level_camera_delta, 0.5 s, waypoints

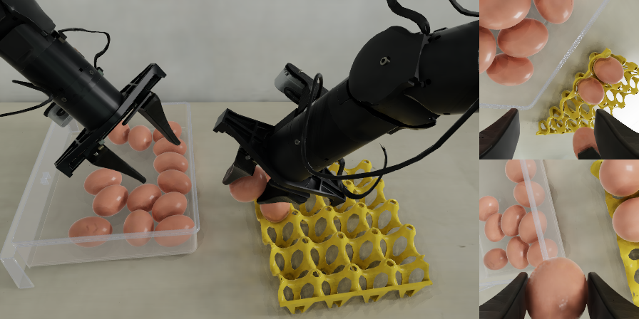R 14 323 329, -51 81 30, 82 56 -13, 42. L -108 315 371, 59 81 -2, 63 -44 64, 55. Camera 457, 0 66 75, 100 -1 0

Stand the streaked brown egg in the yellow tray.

R521506486473527471494 L429519545559605542499
